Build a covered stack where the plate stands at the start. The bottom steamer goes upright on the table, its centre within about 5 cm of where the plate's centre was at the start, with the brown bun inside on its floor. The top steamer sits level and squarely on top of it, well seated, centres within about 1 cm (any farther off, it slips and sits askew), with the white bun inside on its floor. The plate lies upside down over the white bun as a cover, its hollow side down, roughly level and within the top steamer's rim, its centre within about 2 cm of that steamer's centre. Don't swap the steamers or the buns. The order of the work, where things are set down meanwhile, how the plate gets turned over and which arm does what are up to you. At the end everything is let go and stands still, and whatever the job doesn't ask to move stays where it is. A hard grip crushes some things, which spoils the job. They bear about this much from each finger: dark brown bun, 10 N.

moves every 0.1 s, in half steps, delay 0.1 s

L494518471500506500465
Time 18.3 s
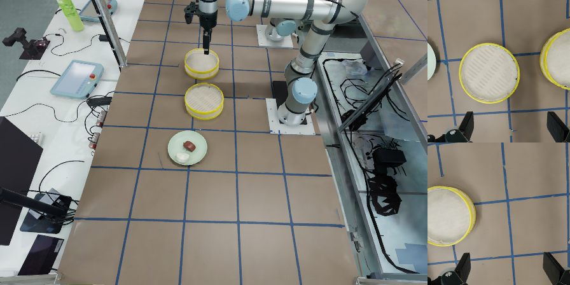C560 R499671590500600500511500599090 L500670473500600498510502600089

L486538441500510500465
L476566398500518500465
L469586362502522500490
L463602337502528500482
L461612323502530500500
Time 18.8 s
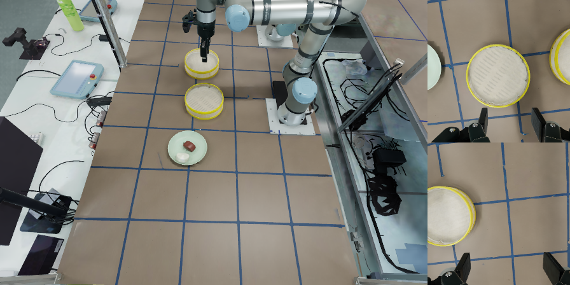C560 R499671590500600500511500599090 L498677463500600498516502599056

L460618316502532500500
L458620312502532500500
L458622310500532500500
L458622310500532498500
L459622308500532498500
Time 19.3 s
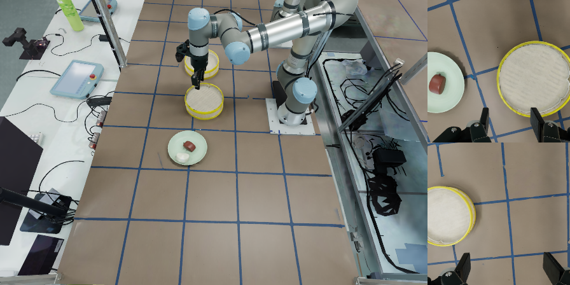C560 R499671590500600500511500599090 L490696433499600499533502594055

L461622309502532498500
L461622309502532498500
L461622309502532500500
L460626312502532500500
L460628316502532500500
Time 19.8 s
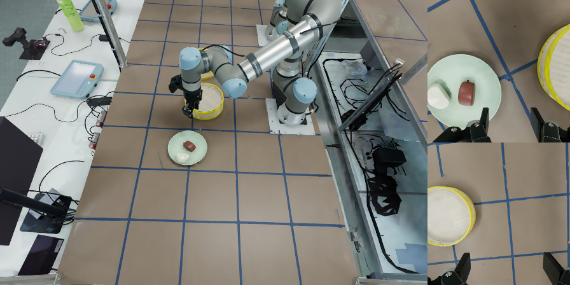C560 R499671590500600500511500599090 L485712407500600499547501588055

L468628354500524500500
L477626392500518500500
L486596431500512500500
L492566460500506500500
L497538481
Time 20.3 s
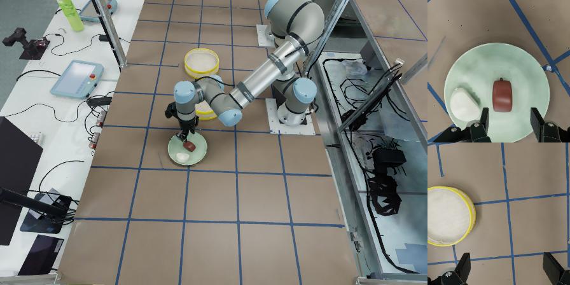C560 R499671590500600500511500599090 L480731387500600500558500582055

L499520490
L501510496
L500506498
hold
hold
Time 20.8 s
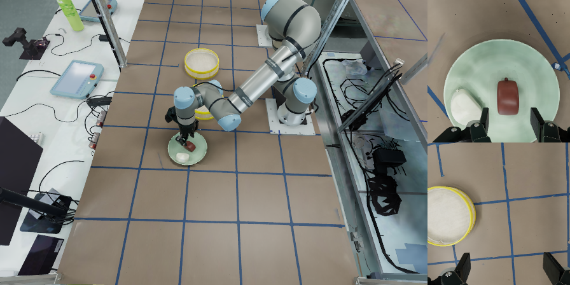C560 R499671590500600500511500599090 L480734385500600500558500581055

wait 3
L502524500500498500500
L502550500500494500500
L502572500500492500500
L502588500500490500500
L500584500500492500500
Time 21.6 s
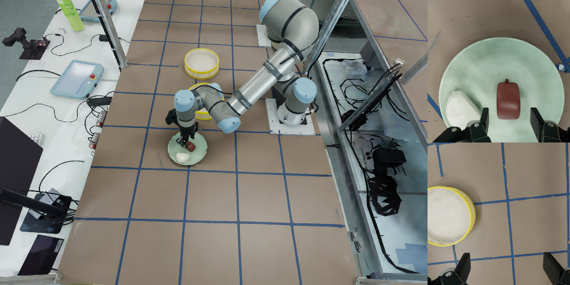C560 R499671590500600500511500599090 L480739385500600500557500582055

L500576500
L500554500
L500534502
L500518502
L500508502
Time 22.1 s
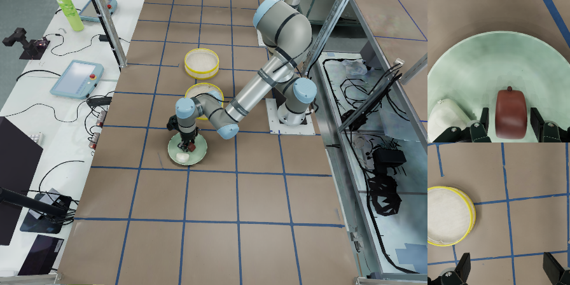C560 R499671590500600500511500599090 L480749385500600500555500584055

L500504502
hold
hold
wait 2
L500500500500500500477
L500498500500500500477
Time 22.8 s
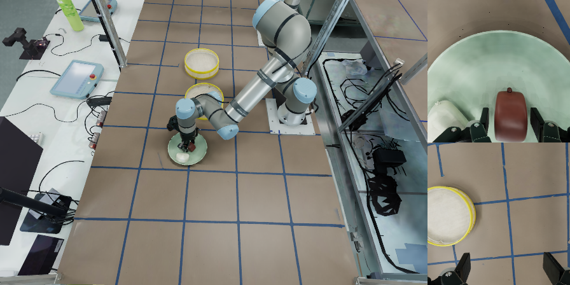C560 R499671590500600500511500599090 L480749386500600500554500584055

L500498500500500500477
hold
L500498500500500500494
hold
L500464500
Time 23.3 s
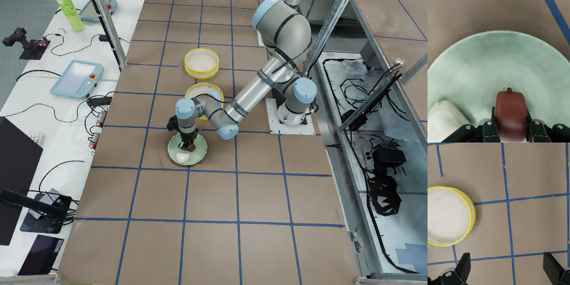C560 R499671590500600500511500599090 L480749386500600500554500584032

L500428498
L500378514
L502338529
L505350581
L510370629
